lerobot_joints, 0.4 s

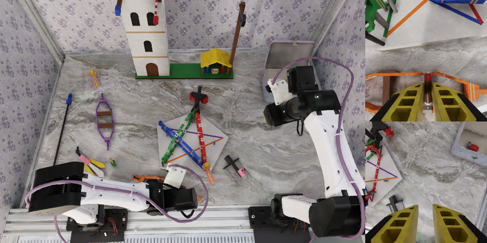R joints 2 71 73 -68 -6 -13, 275 -278 216, 40 11 -91, 29 -96 0, 18. L joints -87 87 39 -29 -28 -63, 99 45 24, 49 -17 -86, -33 -94 0, 9. Camera -152 2 953, 49 1 -87, -1 -100 -2
{"right_j1.pos": 1.8, "right_j2.pos": 71.1, "right_j3.pos": 73.1, "right_j4.pos": -67.9, "right_j5.pos": -6.1, "right_j6.pos": -13.3, "right_grip.pos": 19, "left_j1.pos": -87.1, "left_j2.pos": 86.8, "left_j3.pos": 39.1, "left_j4.pos": -28.7, "left_j5.pos": -27.6, "left_j6.pos": -62.6, "left_grip.pos": 9}

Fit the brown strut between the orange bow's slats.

{"right_j1.pos": 1.8, "right_j2.pos": 71.1, "right_j3.pos": 73.1, "right_j4.pos": -67.9, "right_j5.pos": -6.1, "right_j6.pos": -13.3, "right_grip.pos": 19, "left_j1.pos": -87.4, "left_j2.pos": 86.5, "left_j3.pos": 38.7, "left_j4.pos": -29.0, "left_j5.pos": -27.8, "left_j6.pos": -63.0, "left_grip.pos": 0}
